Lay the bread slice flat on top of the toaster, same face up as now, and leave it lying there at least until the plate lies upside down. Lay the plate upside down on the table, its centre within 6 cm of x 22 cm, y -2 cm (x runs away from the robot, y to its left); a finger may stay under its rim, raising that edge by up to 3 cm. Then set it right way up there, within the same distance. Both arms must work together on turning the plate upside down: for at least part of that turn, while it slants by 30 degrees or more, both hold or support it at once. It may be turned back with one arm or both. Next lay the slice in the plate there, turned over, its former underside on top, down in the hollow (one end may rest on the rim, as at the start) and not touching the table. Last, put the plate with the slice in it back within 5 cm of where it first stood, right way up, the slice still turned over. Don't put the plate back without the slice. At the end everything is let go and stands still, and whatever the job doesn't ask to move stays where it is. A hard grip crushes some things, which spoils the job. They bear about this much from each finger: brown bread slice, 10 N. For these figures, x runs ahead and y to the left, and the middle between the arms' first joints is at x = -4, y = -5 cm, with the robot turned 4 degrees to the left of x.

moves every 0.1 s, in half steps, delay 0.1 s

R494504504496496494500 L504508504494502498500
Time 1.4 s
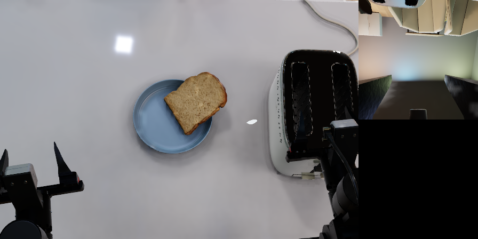C570 R576706328492512599400504491084 L441700309484508598401496484084

R485506509495492486500 L507516511488502495500
R469510520492484469495 L515530521479506491492
R458512529491476457495 L520540529471506488492
R456520535494472447492 L526546534467508484488
R453522539496468444495 L528548538465508484492
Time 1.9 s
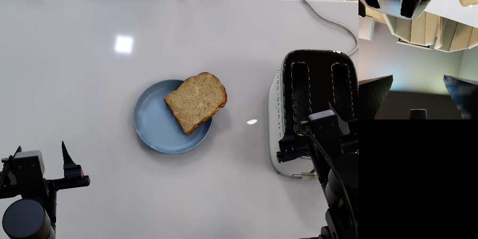C570 R570713332484526595405522478079 L444710313489529595401498489075

R451528541498466444493 L529550540465506482489
R449532541502466444495 L533554542465506482493
R449540539504464444493 L535558544463506481490
R451544541506464444495 L535562546461506481493
R451548539508464444492 L537566549463506479489
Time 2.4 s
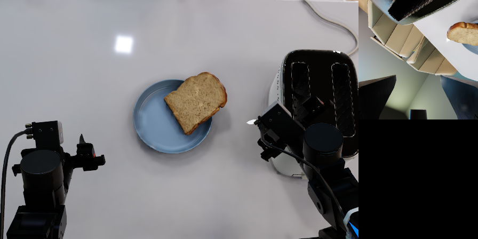C570 R558725340474543586433557452069 L452726322500561579400508494059

R451554537510464445494 L537572547461504479492
R454560533514464445493 L539576545461502479489
R454564531514464445495 L539578545459502479493
R454566527516464447493 L537582541459502479490
R454570523518464447495 L537584539459502479493
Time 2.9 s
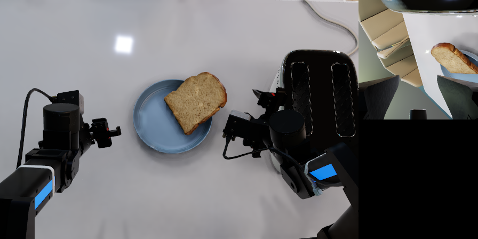C570 R547742347470552580481579441059 L460744334513583555402520493042

R459574517520462447493 L540586535459502479492
R461576517520462447495 L540586533459500479495
R469578514521460449500 L540586531459500477500
R473582512521460449500 L538586529459500477500
R485574509521462455500 L535578522463500479500
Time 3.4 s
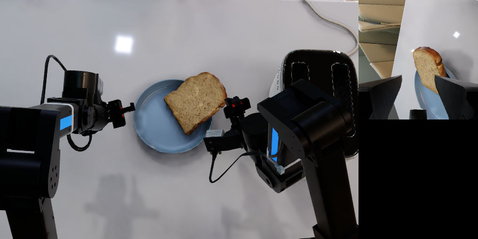C570 R538762352469555578532583454051 L470763345528592528406533486033

R493566508519464463500 L531572516467498482500
R500546504514472475500 L524552506475498486500
R502530502509480483500 L516538497481498491500
R500514498505488492500 L508520495488498495500
R502510494500494496500 L503512492492500497500
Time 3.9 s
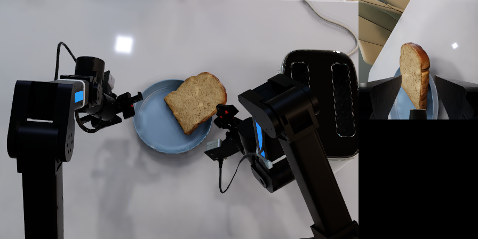C570 R536773355465553577557578473051 L475775350537592512410539480033

R503506492 L501508490
R503508492 L501508490
R503508492 L501510490
R503506492 L501510490
R502506494 L500506494
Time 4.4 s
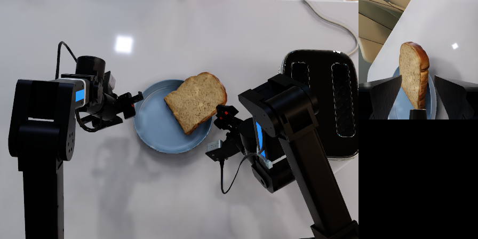C570 R536774355464553577559577475051 L475776350538592509411539479033

R500504498 L500504496
hold
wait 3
R489522507502500502500
R477542514506500504500
R472534522506500504500
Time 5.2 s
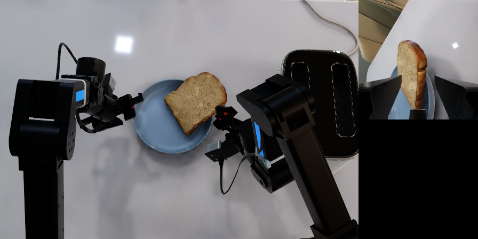C570 R535777355463552577559577476051 L476776349538592508411539478033

R472514532504502504500
R473504538
R476510532
R485504517496502500495
R492496503498502500495
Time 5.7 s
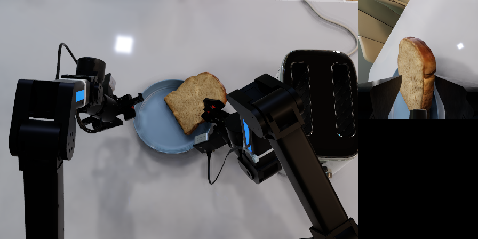C570 R529781362462550578557579478051 L476776349538592508411539478033

R492484499500502500494
R488472503500502500494
R484466505500502502494
R482466507500502502494
R480468507500502500494
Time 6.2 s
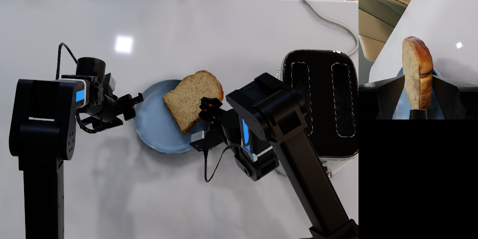C570 R526777362462551577558578477041 L476776349538592508411539478033

R479470509500502500494
R483474509500504500494
R487480509500504502494
R487484507500502502494
R489486507500502502494
